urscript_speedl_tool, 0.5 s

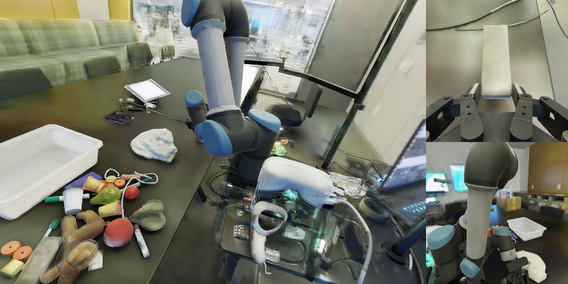R 14 532 939, 16 82 55, 96 0 -28, 45. Camera 592, 8 53 85, 99 -15 0

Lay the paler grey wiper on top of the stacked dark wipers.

speedl(in_tool([0.008, -0.002, -0.031, 0.00, 0.00, -0.01]), a=5)
rq_move(82)
